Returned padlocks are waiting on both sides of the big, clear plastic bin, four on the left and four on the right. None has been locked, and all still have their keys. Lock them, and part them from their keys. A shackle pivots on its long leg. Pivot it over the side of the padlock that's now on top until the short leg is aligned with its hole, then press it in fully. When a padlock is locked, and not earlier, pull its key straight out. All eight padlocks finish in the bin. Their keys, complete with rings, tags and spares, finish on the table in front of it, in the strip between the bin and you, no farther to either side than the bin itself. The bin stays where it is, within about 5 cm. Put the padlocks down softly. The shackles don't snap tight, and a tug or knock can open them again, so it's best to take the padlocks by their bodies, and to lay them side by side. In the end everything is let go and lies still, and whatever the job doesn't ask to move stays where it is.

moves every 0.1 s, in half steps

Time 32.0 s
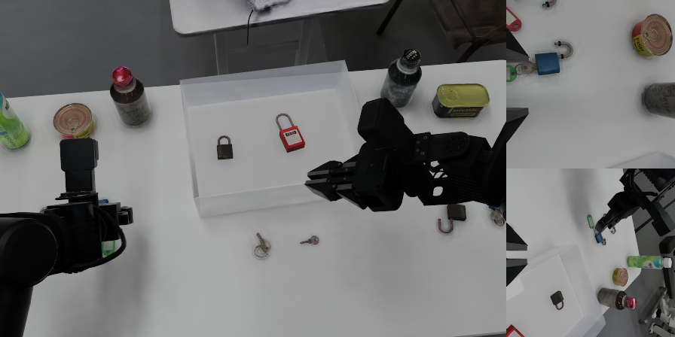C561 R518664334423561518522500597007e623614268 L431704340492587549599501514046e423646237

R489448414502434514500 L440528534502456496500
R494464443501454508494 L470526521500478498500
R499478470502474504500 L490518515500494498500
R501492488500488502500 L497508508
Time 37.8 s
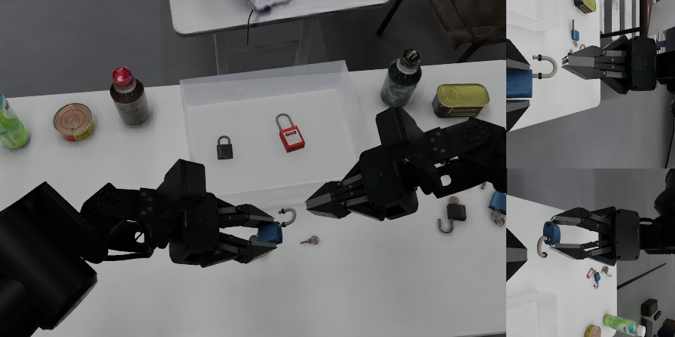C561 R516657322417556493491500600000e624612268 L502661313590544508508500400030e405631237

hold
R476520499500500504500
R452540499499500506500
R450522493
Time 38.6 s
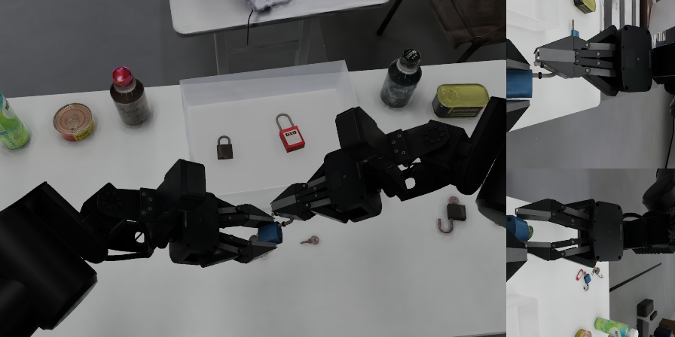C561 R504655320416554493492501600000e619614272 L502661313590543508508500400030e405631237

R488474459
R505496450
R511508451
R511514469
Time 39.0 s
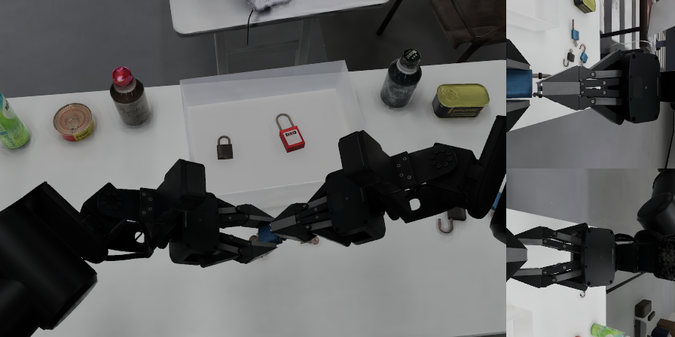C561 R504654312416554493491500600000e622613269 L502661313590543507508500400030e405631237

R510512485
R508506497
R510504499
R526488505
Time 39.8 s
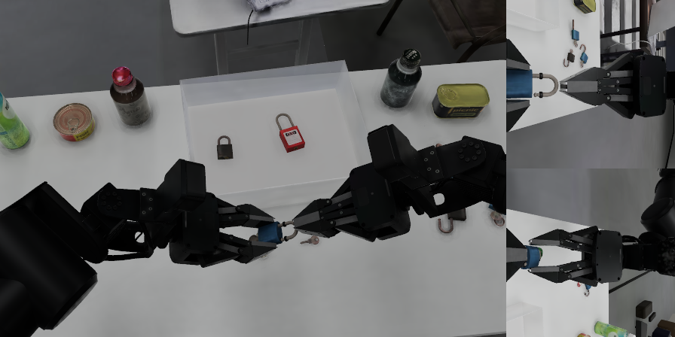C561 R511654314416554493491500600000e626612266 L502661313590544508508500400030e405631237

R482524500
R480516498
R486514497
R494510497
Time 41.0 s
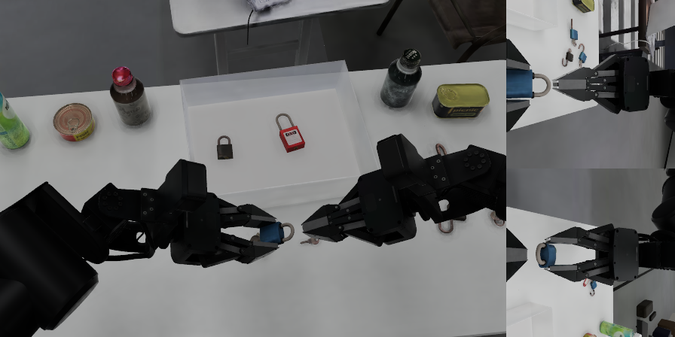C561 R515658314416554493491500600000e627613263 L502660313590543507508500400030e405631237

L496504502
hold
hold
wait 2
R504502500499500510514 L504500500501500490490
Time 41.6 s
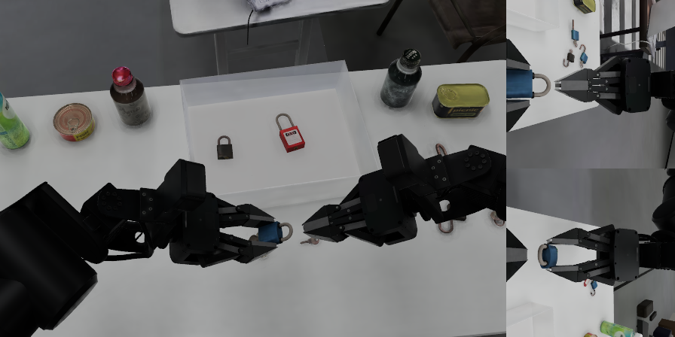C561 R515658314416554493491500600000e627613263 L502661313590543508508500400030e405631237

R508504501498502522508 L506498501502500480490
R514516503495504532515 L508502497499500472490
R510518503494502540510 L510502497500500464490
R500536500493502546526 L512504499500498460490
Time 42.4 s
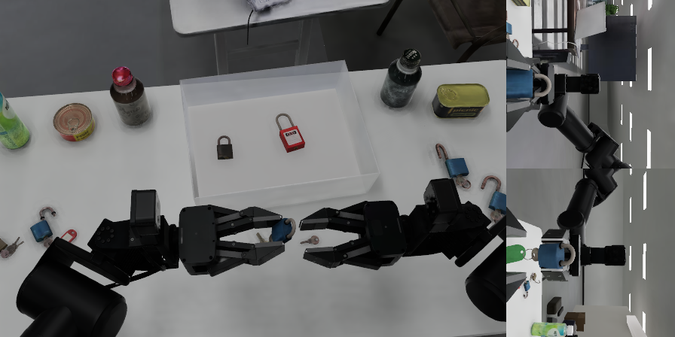C561 R513667314401492491491499600036e611637256 L506659313599490508508501400030e420646232

R484524502494502542500 L510502503502498464490
R485510504495502528500 L510502503499498474490
R483502504496504516500 L508502503498498484490
R477492504499502508500 L504500500501500492490
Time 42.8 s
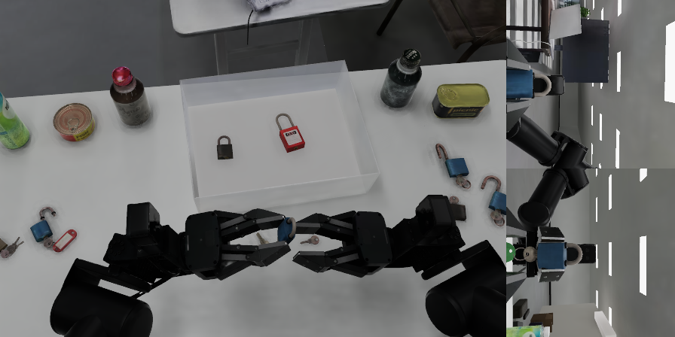C561 R510668314404474493493500600036e598645255 L507659314596474508508500400030e429651232

R464490500
R466490498500500502492
R472490497502500502492e486508497
R484496498500500500473
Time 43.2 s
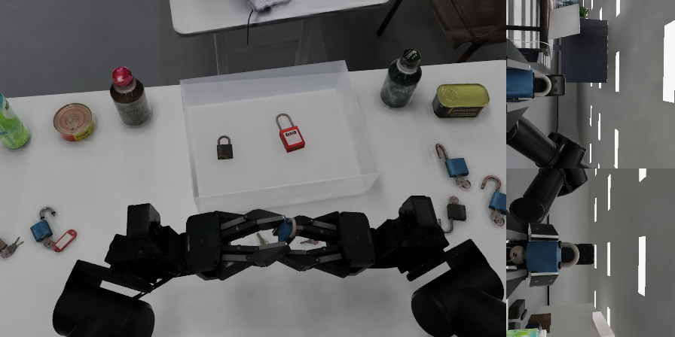C561 R505667313404474493492500600025e595646255 L507659314596474508508500400030e429651233

R496496504498500502477
R500500502500500500487
R498500504500500500490
R498502504500500500490
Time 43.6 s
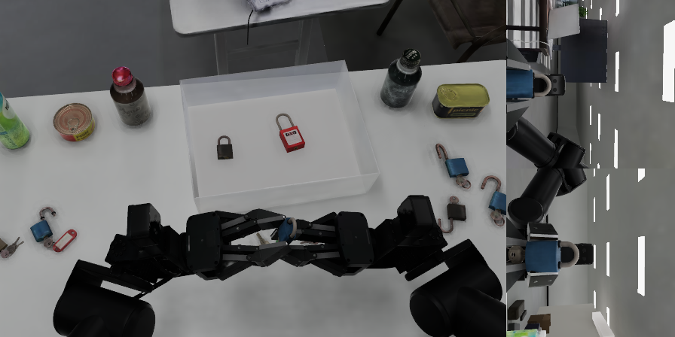C561 R504667313404474492492500600018e594647255 L507659314596474508508500400030e429651233

R498504504500502500490
R494516501
R492530501
R488538501
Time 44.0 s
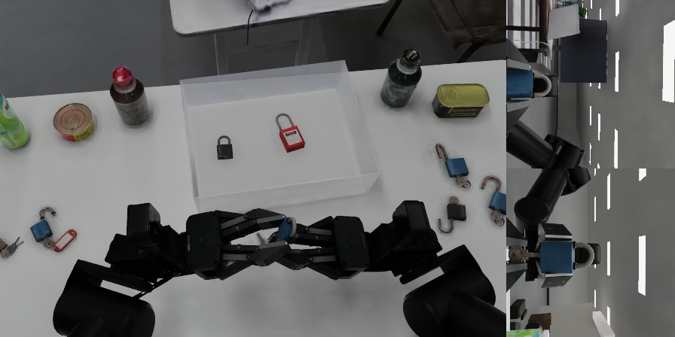C561 R503672313404474493493500600018e590648255 L507659314596474508508500400030e429651232

R488540503
R495532506 L497504508497490508490
R503526506500500498490 L492510515497482514490
R527530513503500476490 L481524526493464529490
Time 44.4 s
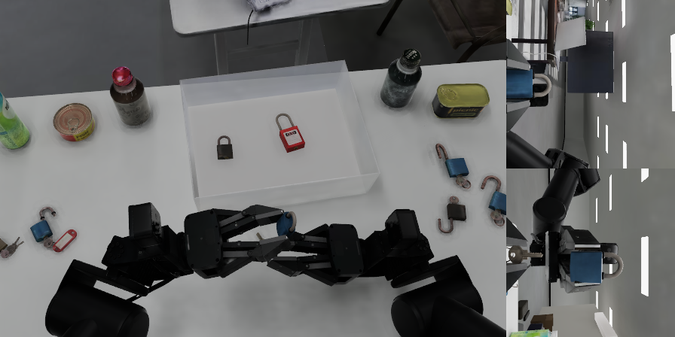C561 R503678313404474492492500600018e583649256 L507660316596478515515500401030e427650231

R548538519503498456490 L475534544487448543490
R578534522507494434490 L469534541483442546490
R582526523511494421490 L471534543477440548490e458482457
R592516526513492417490 L473532541469440543490
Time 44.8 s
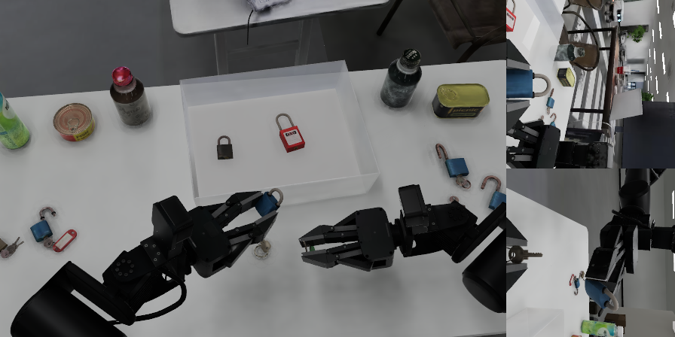C561 R516687318403521491491501600018e609637259 L501669328581516556557499418030e415646222

R588514524513492417490 L473524545468438539490
R586512527513492419490 L475524546462440532490
R583510529513492419490 L478516552461438526490
R556520524513494435490 L480514558457438522490
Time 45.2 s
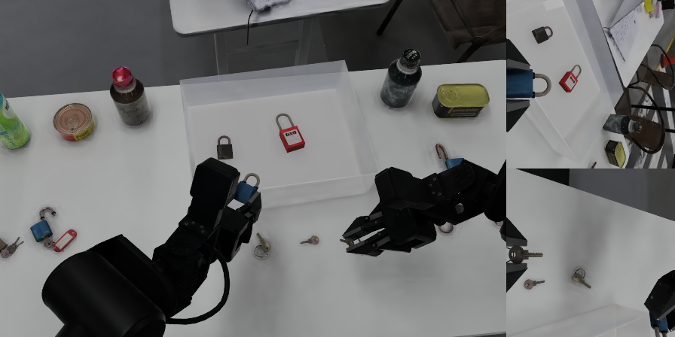C561 R537694323439578491486501599018e621619266 L492679338532558575592501460030e429651230

R528530519511494451490e479496526 L484512559454438515490
R490556503505496472490e462528520 L479516562451436507490
R452564497501498494490 L486520559450436499490
R457568489 L486528555450438493490
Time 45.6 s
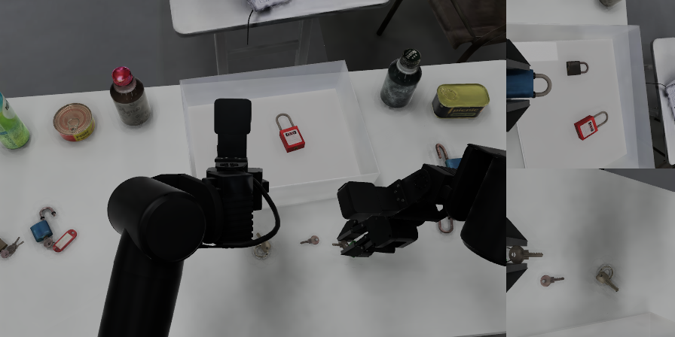C561 R535703325453588493484499599018e616621270 L490683347502580560600499498030e457651247

R467556492 L464540558448434494490e489410624
R480534496 L468560557462454498490e492420598
R492522495 L466578551480476502490
R501518494 L476590536490490501490
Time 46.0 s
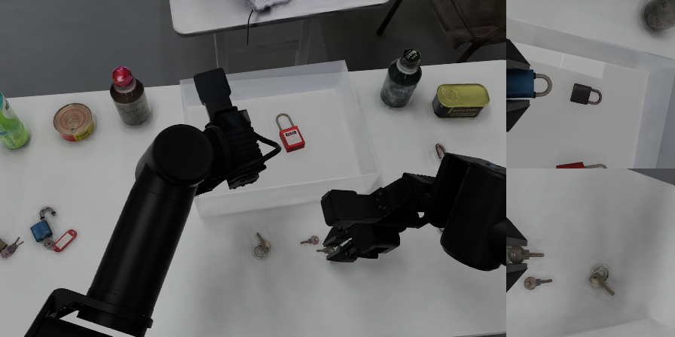C561 R530709325453588493484499599018e611625271 L484699359490594533594498533030e456634268

R505514494 L483590528
R505512494 L484570518
R505512494 L480550514499500508490
R507512495 L485526512501500506490
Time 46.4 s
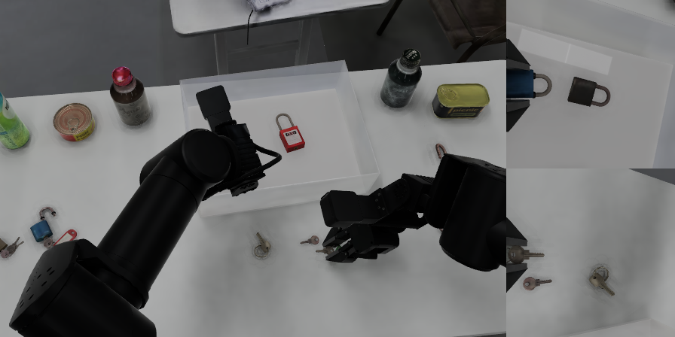C561 R530710325453588493484499599018e611625271 L485712361493595531594495535030e459625275

R507512495 L471512511503502512490
R505512494 L485504506501502506490
R505512494 L492502503
R507512495 L492500503
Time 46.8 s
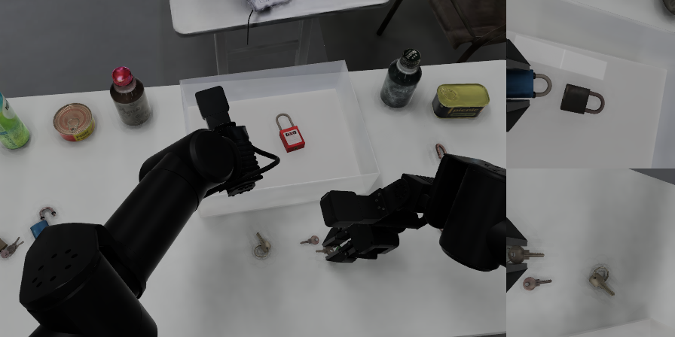C561 R530710325453588493484499599018e611625271 L483714363489594532594499534030e460622276

R507512495 L494500501
R507512495 L494500501
R507512495 L494500501
R507512495
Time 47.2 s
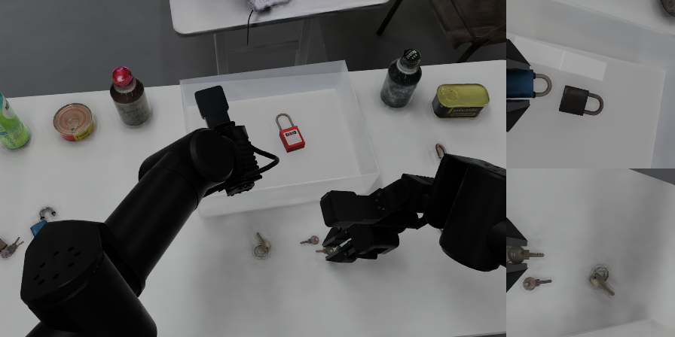C561 R530710325453588493484499599018e611625271 L482714363489594532594500534030e460622277

R507512495
R507512495
R507512495
R507512495
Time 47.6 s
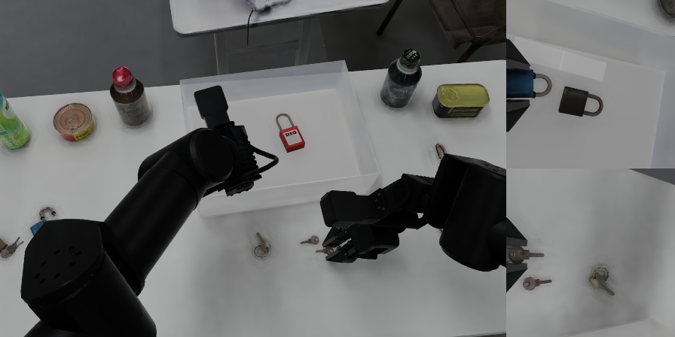C561 R530710325452588493484499599018e611625271 L482714363489594532594500534030e460622277

R507512495
R507512495
R501522494 L500500500500500500514
R495530493 L500500500500500500508
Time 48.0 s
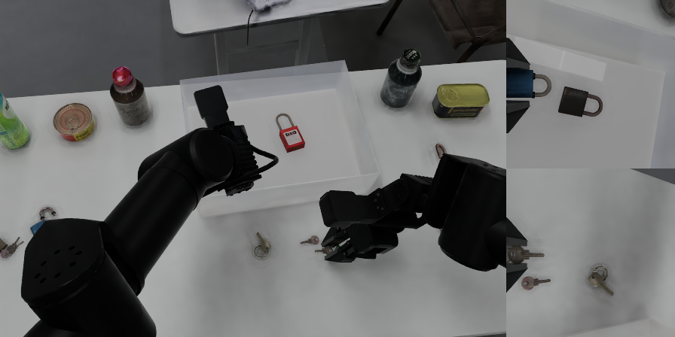C561 R529710325452588493483499599018e610625271 L482714363488594532594500534032e460621277

R493534493 L502488496500500500505
R497538490 L503478492
R507532491498502496516 L506450485
R519526492499504494516 L509426477
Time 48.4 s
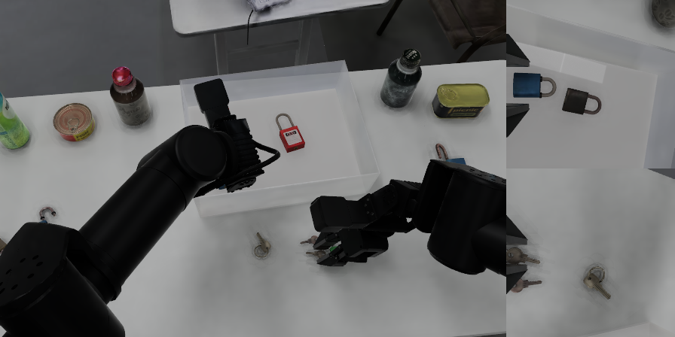C561 R527714324453588493484499599025e608627272 L482705361487594532594501534038e450624275

R517504494496502496512 L513404471502506498500
R502476500 L514396461504510498500
R511454507500506500500 L514410447512534499493
R523438511502514500500 L513430433518556502493e393488464
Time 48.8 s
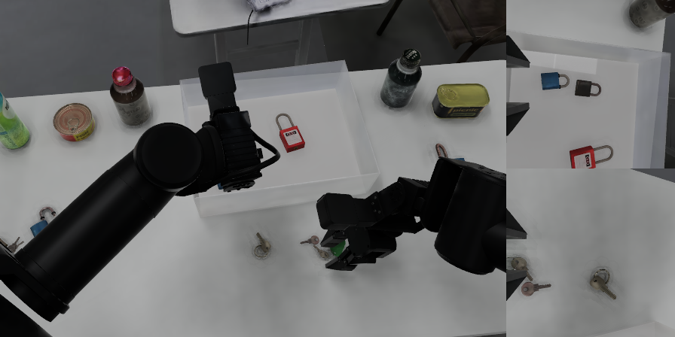C561 R530709324454588493487501599032e611625270 L485685352494592540599499517034e433625269

R554452520502538502500 L504446422522568502488e386478458
R576470526502558502500 L505450420528578501491
R598492523498570500507 L503450420528578497488
R600496523500576502507 L503454414525578495492
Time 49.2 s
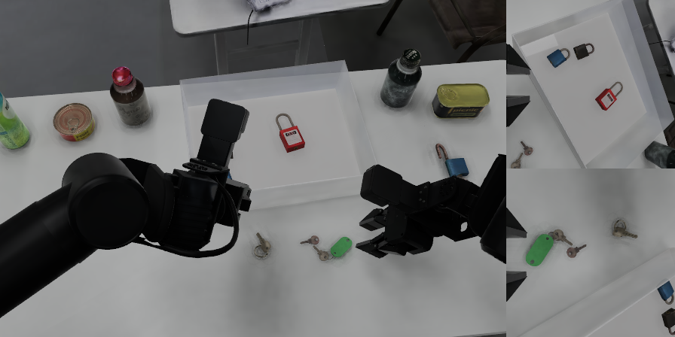C561 R546703330455588516532499595036e621623262 L488674336524582552592499460020e411619259

R606500525500578500508 L501452416523576488488
R606500523498578500505 L501450416522576486491
R604498525500578502506e505536434 L499454419518572486491
R563502513500544502500e499530456 L497474449509542491495
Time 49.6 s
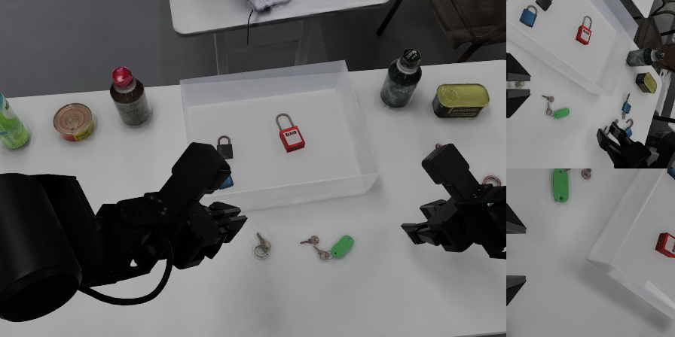C561 R567703336469588537576499565044e625627250 L490665320558570541559499419007e395609245

R558506506498546504500 L498474447509544489500e469482452
R586500521500570502500 L510462427510566479494
R608502526500580502500 L501466420508570479495
R604504523500580504506 L498484441503548486500
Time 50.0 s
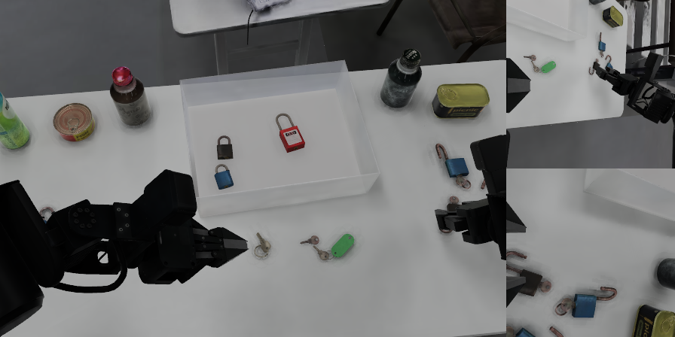C561 R585702341491587548598499521046e620635243 L492656306580558514517500401000e390606237

R604504523500580504506 L496496465501526492500
R600504523500578504507 L500500482500514496500
R596506524502578502505 L498504496
R572518524502558502500
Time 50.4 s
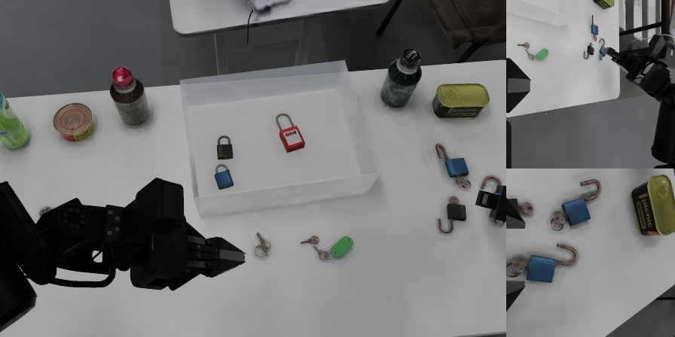C561 R606704346518587547594498466053e610644240 L491656303582556507508500400000e390606236

R546530523502538504500
R527528515500520502500
R507524509
R499512506
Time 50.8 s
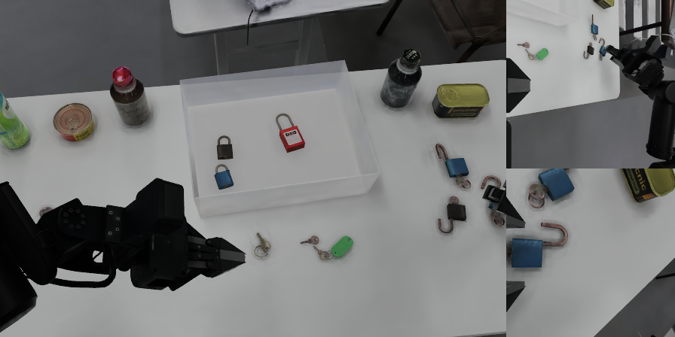C561 R612709348523587544589500454054e606646243 L491656303583556507508500400000e390606236

R498504502
hold
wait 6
R501516506500504500500
R504532515500508500500
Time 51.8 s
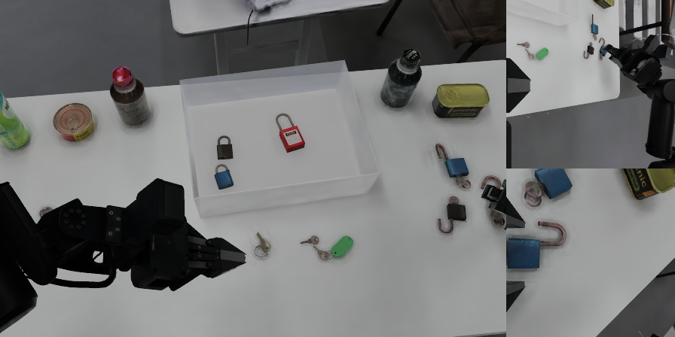C561 R612711349524587544588500453054e605646244 L491656303583556507508500400000e390606236

R504536515
R506530515
R507518511500500500493
R503508506500500500493
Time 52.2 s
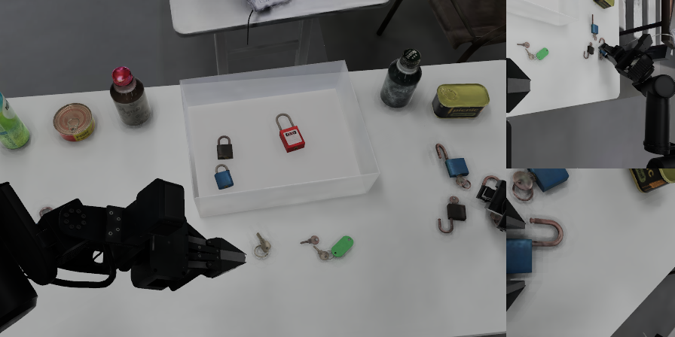C561 R613717352524587543587500452051e603646247 L491656303583556507508500400000e390606236

R504502502500500500472
R504500500500500500475
R504500500500500498484
R502502500500500498489
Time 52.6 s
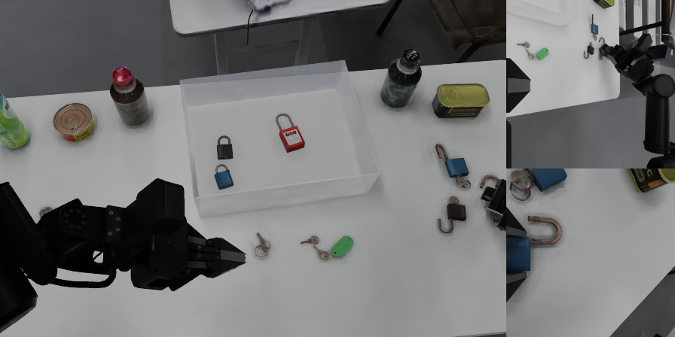C561 R613717352524587544587500452035e604646248 L491656303583556507508500400000e390606236

R502488500500500500489
R502474498500500500489
R488446497504490498490
R471428493506480497490
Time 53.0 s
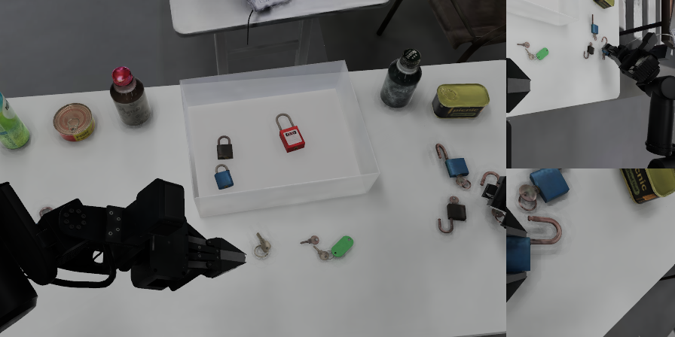C561 R610710351522586545590500456035e606645245 L491656303583556507508500400000e390606236

R438430479513462495490
R409438468517444494490
R388450454517434494490
R384452453519432496490
